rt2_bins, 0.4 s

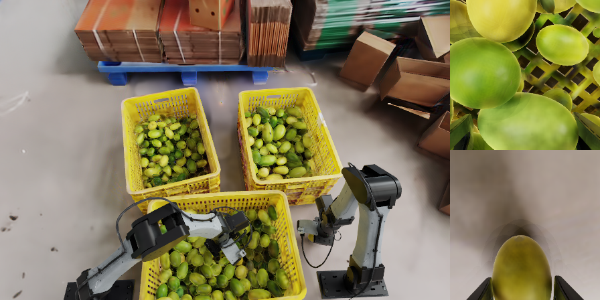R 195 -384 38, 1 -1 -100, 98 -20 1, 44. L 172 8 78, 1 -7 -100, -63 78 -6, 73. Camera -94 27 1163, 54 -4 -84, -4 -100 2

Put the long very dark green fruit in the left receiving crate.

0 128 128 128 128 128 128 115 128 129 128 129 129 128 93
